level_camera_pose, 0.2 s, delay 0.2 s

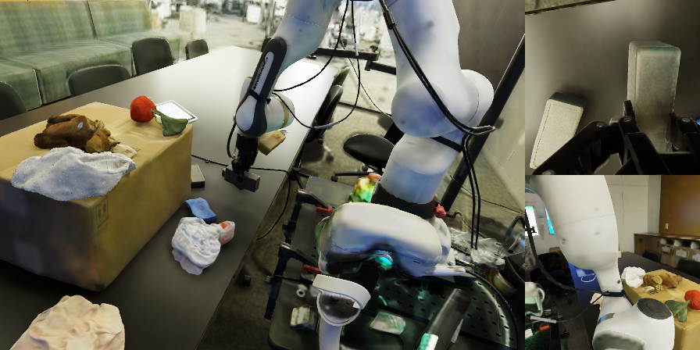R 23 582 949, -1 100 1, -46 0 -89, 29. Camera 688, 8 51 86, 99 -16 0
R506645487499600501454500411029

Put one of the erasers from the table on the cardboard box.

R497616482500600500454500411000
